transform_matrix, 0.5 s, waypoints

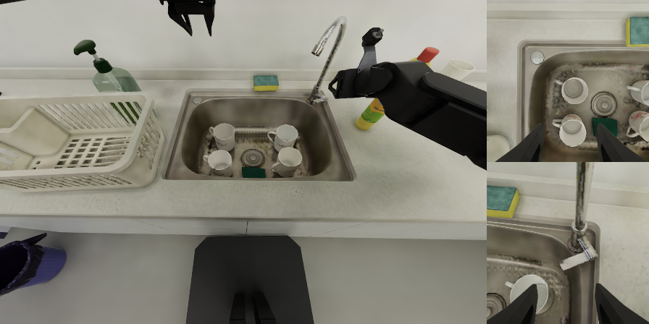R 647 -270 129, 79 9 -60, 12 -99 0, 46. L 677 119 257, 42 0 -91, -2 -100 -1, 43. Base. Camera 220 24 413, 51 -1 -86, -2 -100 0
right matrix: 0.597 0.117 0.794 0.647 0.074 -0.993 0.091 -0.270 0.799 0.004 -0.601 0.129; gripper: 0.046
left matrix: 0.908 -0.020 0.418 0.677 -0.022 -1.000 0.001 0.119 0.418 -0.010 -0.908 0.257; gripper: 0.043
base: 0.000 0.000 0.000

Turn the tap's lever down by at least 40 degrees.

right matrix: 0.609 0.083 0.789 0.628 0.049 -0.997 0.067 -0.263 0.792 -0.002 -0.611 0.149; gripper: 0.060
left matrix: 0.907 -0.020 0.420 0.677 -0.023 -1.000 0.002 0.120 0.420 -0.012 -0.907 0.258; gripper: 0.044
